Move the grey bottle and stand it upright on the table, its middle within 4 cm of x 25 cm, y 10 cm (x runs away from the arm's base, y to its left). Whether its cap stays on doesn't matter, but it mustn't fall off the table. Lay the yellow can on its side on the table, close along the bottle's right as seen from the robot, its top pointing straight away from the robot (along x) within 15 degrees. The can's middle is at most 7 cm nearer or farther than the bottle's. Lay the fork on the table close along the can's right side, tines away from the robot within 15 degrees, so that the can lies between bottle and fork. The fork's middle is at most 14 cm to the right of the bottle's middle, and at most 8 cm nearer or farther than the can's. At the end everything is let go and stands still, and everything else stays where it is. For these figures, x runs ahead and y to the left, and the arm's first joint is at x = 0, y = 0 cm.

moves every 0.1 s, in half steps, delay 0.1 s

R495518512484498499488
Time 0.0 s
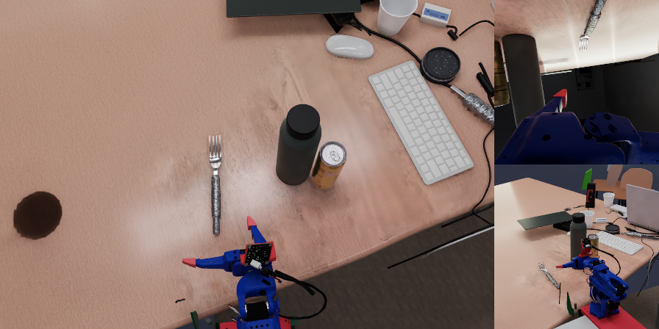C570 R493714298486531594599513511116

R491542522462498496489
R486546529455496495481
R484544530455496495487
R484546530453496496482
R485542528458498496488
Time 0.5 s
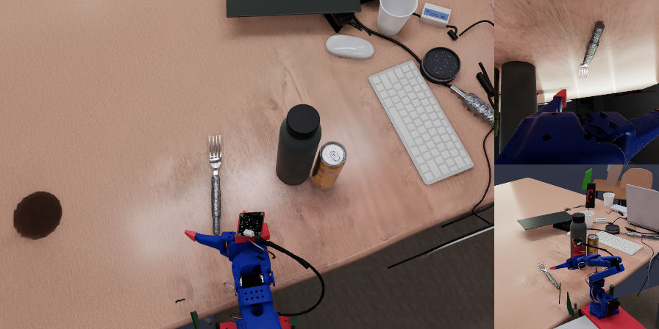C570 R491724303485559579599512510093

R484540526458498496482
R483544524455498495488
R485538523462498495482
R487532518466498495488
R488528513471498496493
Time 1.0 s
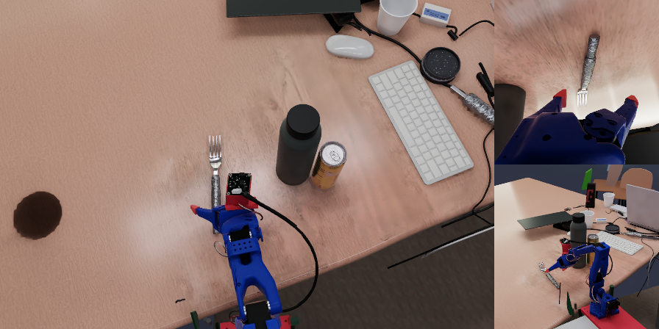C570 R486733311486583555599512508065

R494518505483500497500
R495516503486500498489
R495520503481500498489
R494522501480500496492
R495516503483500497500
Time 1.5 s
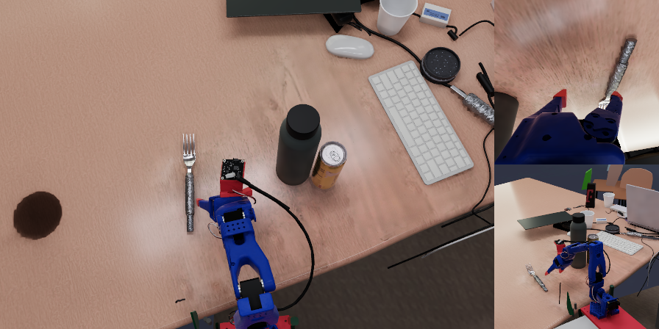C570 R485736314487588546599511507054

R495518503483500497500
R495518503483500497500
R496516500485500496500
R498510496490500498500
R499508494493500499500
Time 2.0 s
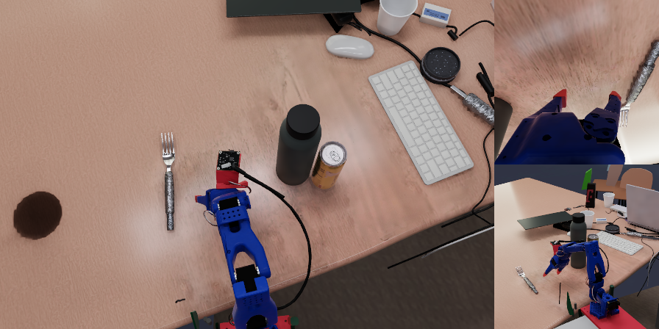C570 R483738316488592538599510506053

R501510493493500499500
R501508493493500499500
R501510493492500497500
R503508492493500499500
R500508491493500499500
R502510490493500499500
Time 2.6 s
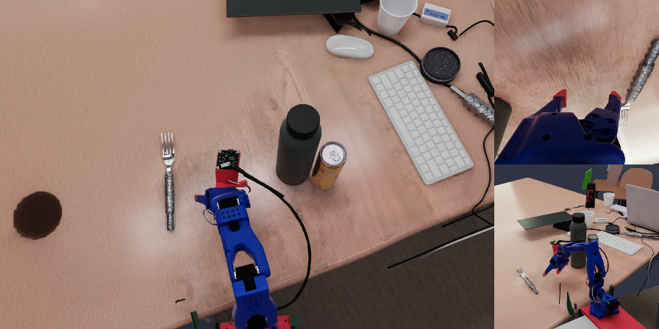C570 R483738316488592538599510506053

R503508492493500499500
R501508493495500498500
R501508493495500498500
R502508495495500498500
R502506495495500498500
R484508495494500501500
R469510495492498502500
R449512496490496503494
R447512497491498504494
R462510496492498502495
R471508496491500500493
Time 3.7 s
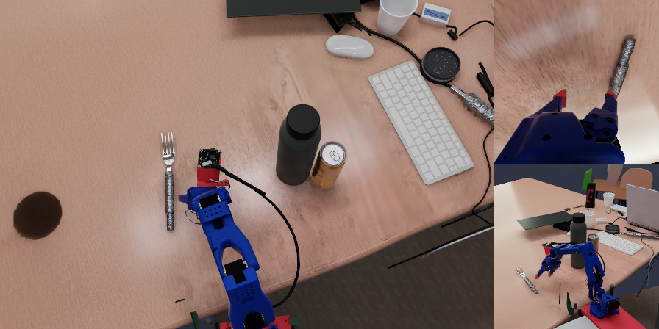C570 R473739316484592536599515508048

R471510496492500502494
R473510495494498501500
R481510494493498499500
R486510494493498499500
R488510495493500499500
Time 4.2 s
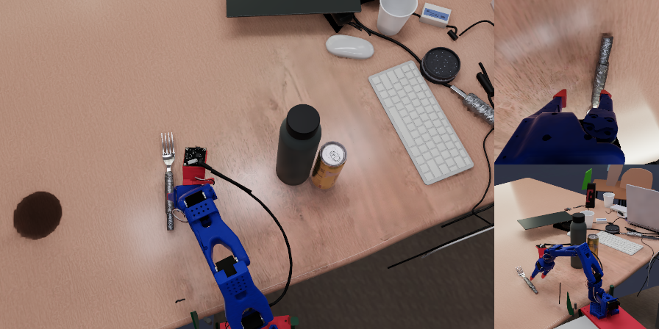C570 R466739317481592534598517509042

R487510493492500497500
R487510493493498499500
R488510495495500498500
R493510495492500497500
R498510492494500496500
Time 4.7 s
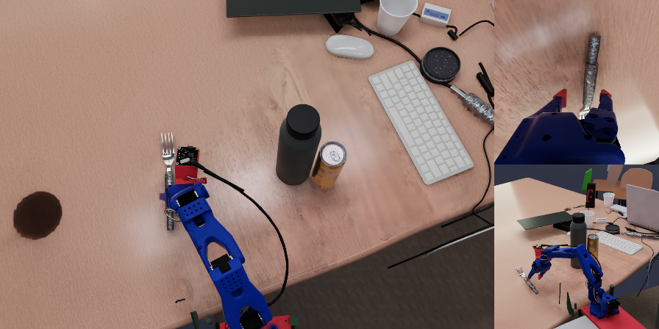C570 R462739317480592533598518509042

R504510494
R505510493494500496500
R504508494494500496500
R504508494
R504508494
R504508494
R504508494
R504508494
R504508494
R502508495
R502508495
R504508494
R487522491493500499500
R472536489491500500500
R478530491492498497500
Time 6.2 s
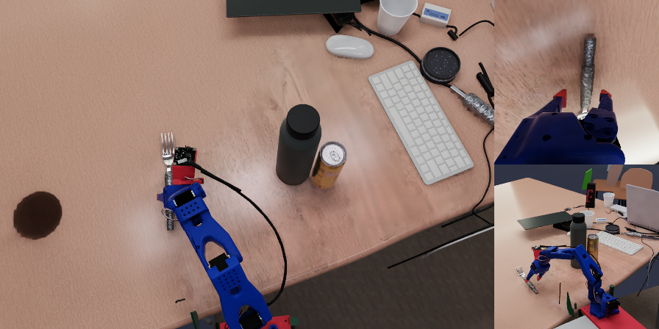C570 R460741316480593531598519508042

R487520496495500498495
R487524491493500499495
R493522490492500497460
R501512493494500496462
R504510494494500496475
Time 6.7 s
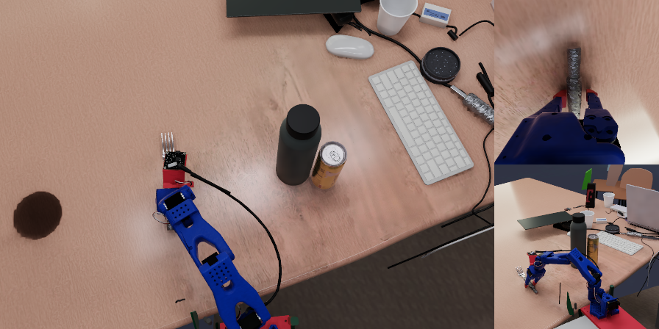C570 R455745316478593530598520509022

R505510493494500496482
R505510493494500496482
R505510493494502496482
R509500491494500496490
R513492489493500495490
R521484488495498494490
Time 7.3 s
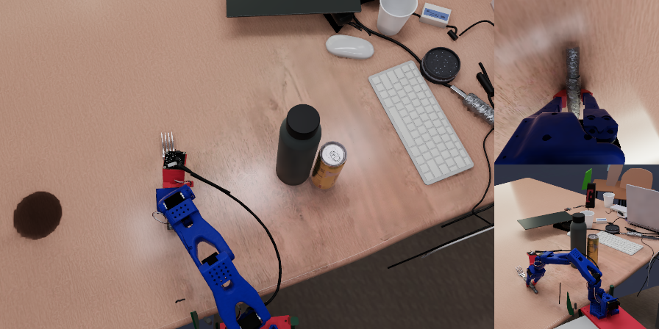C570 R455745316479593530598520508019

R528478488497498495490
R520488490
R513502496496502496490
R508506498
R506504499
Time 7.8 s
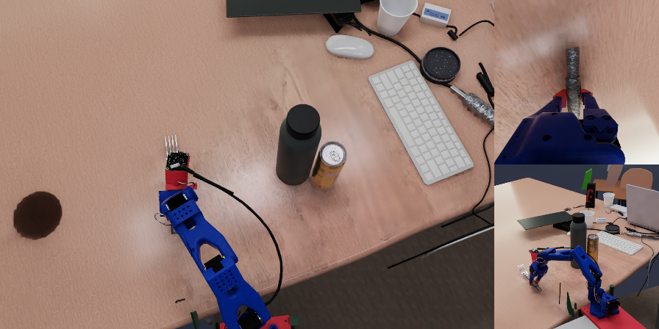C570 R458741313481594528598518508019

R506504499
R508506498
R508506498
R507506496
R507506496
R507508496
R508506498
R506504499
R508508498
R533502486496500496490
R559498475496502493490
R572498469496504493490
R572502464496502491490
R564502468496502493490
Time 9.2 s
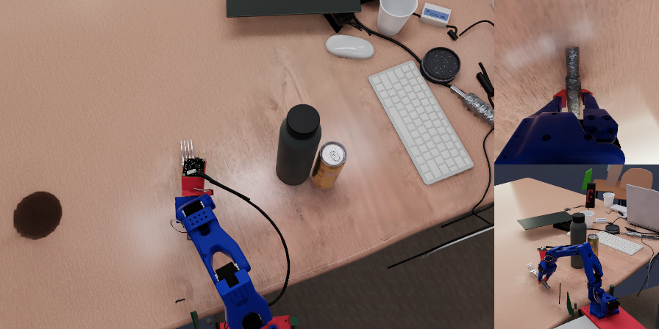C570 R468740309483595528599515507019

R564504468496504493490
R567504464496504493490
R565506465496506493490
R563506464496504493490
R565504461496504493490
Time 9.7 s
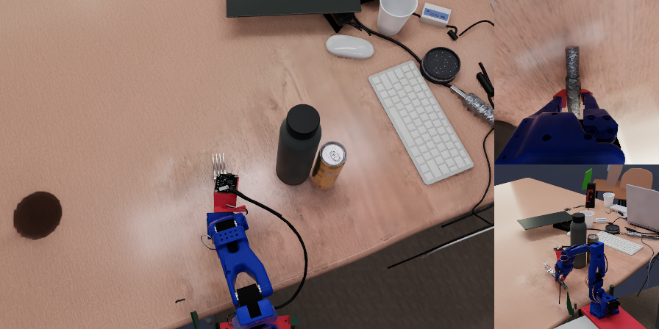C570 R484739301489595529599510504019

R558504464496506493490
R555506466496506493490
R553504467496504493490
R544504471496504493490
R533512477496504496490
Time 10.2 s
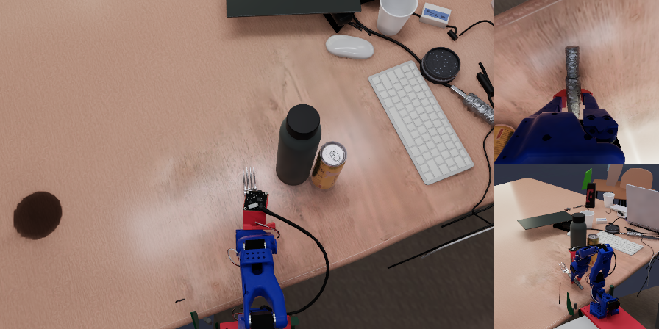C570 R498739294496595530600504501019

R528522479494502496490
R521520483496500496490
R518516487
R513512489
R507512492
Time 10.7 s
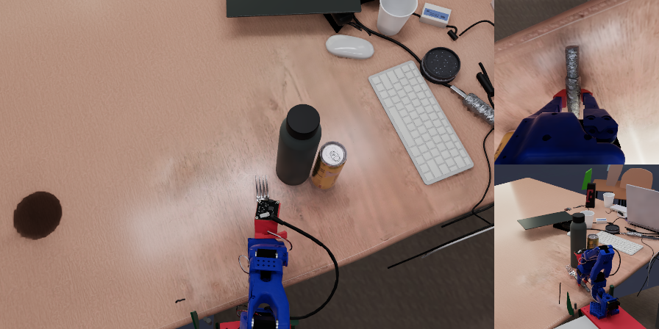C570 R503742291499595530600501500019

R507514492
R509516491495500498490
R508518489
R509518491
R506512490496500500514
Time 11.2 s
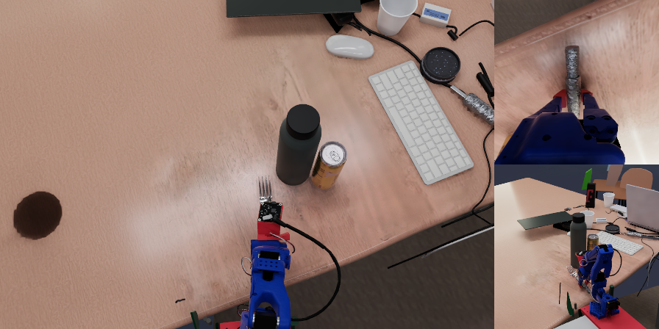C570 R505745291501595532600499499019

R503508492496500500509
R503506492494500501507
R501504493
R503506492
R502506490
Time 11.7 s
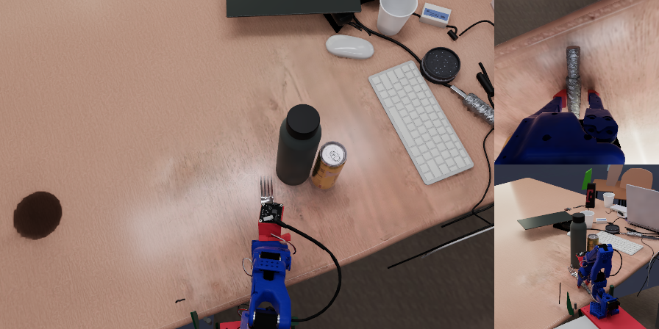C570 R505745291501595532600499499027

R502506490494500501500
R503506492
R501504493
R501504493
R502506490
R502506490494500501500
R501504493
R501504493
R503506492
R502506490494500501500
R501504493
R501504493
R503506492494500501500
R505494502502502499505
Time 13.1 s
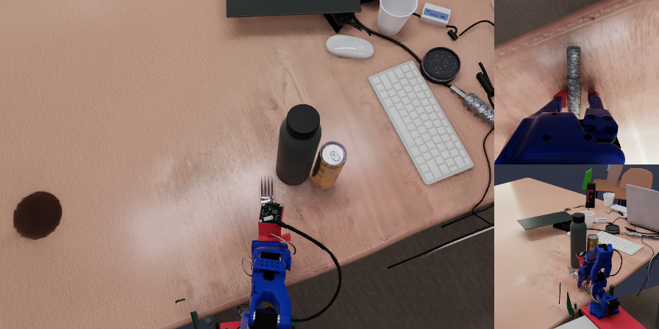C570 R505745291501595532600499499027

R510480511511504499505
R515468521521506496512
R519462529525508496510
R521458532527508496514
R522452536530508494510
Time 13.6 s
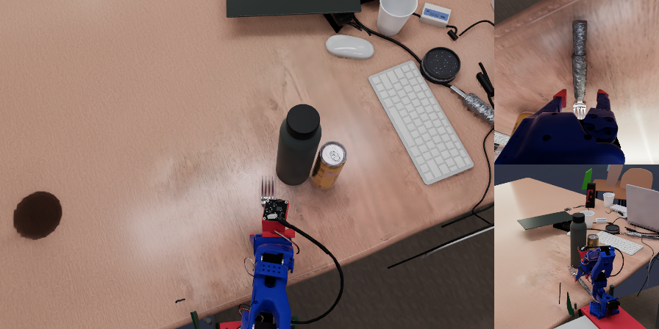C570 R508737297505587549600497495042

R525450537533510495513
R526450538533510495509
R529452539532510493512
R529450539532510493508
R530452538533512495511
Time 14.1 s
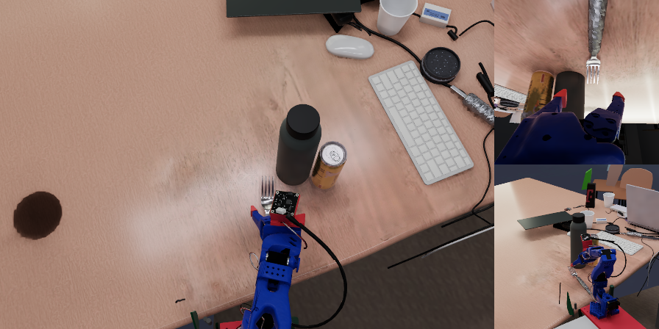C570 R514724308514567573599494486060

R530454538533512495508
R532454538532510493511
R532460538530510494508
R533462539531510496511
R535468539530510496508
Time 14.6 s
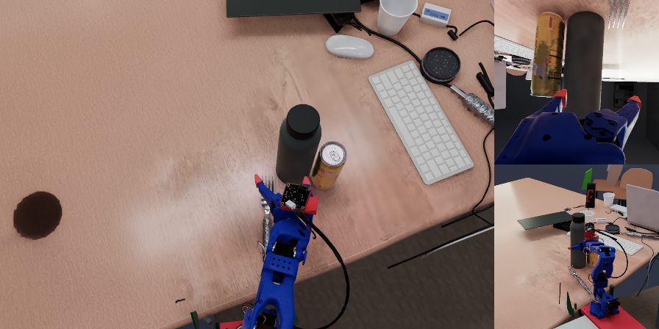C570 R520711317523539589597493478074

R521486521515508499505
R511502504
R506508499
R506508499
R506508499
R506508499
R506508499
R506508499
R506508499
R506510499
R506510499
R506508499
R504508500
R515498517510504497508
R523488529521506496508
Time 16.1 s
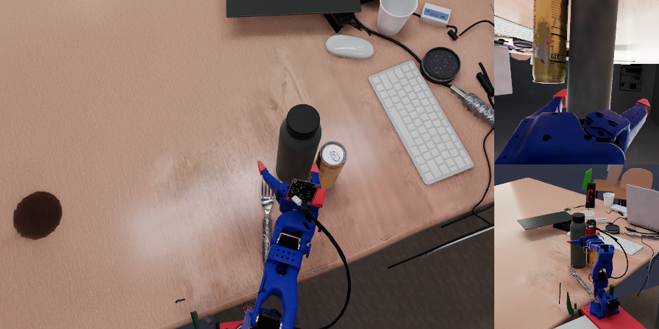C570 R523706322527526593596495474081

R525490528519506497505
R517498525515504499509
R510506524512502501508
R510510520507502501506
R506508517504500500500
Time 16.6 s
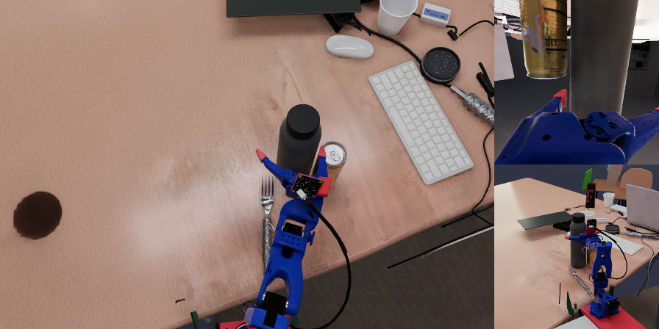C570 R526703329529509595596497471095

R505508515504500500500
R505508515505500502500
R505510515505500502500
R506510513504500500500
R504510507500500500460
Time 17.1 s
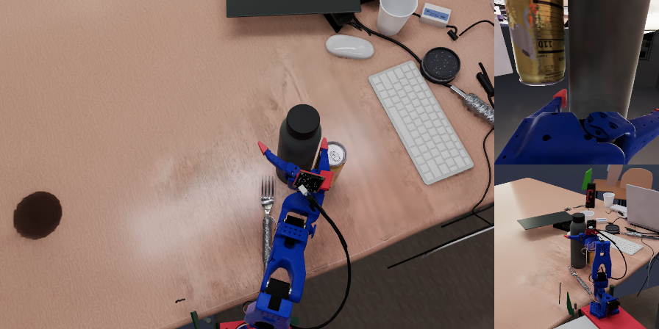C570 R528703332530501595595499470095

R502508504496500502460
R503510501496500502460
R504512500496502502460
R504510500496502502460
R504510500496502502460
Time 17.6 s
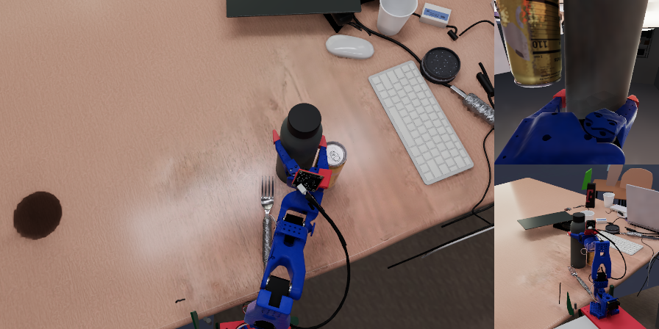C570 R527703333529500596596499471071

R504512500
R504512500
R504510500
R504512500
R504510500
R504510500
R504510500
R504510500
R504512500
R504510500
R504510500
R504510500
R504510500
R507468501508502498490
R508424503521502494490
R502428490518502496490
R493426472520500495490
R496406473520500495490
R501384484520502495490
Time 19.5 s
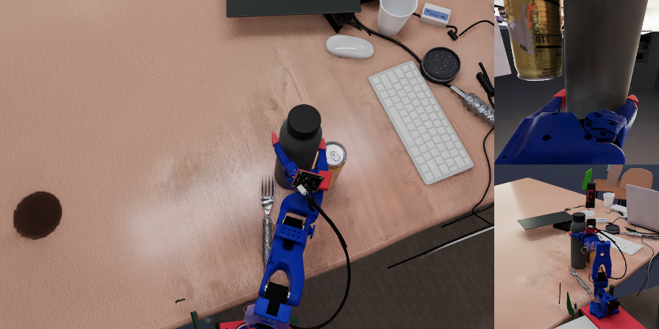C570 R526701331529505596596499471071

R493374490524498495490
R481362489528494493490
R453378490526486494490
R424398491525476496490
R420418491527474496490
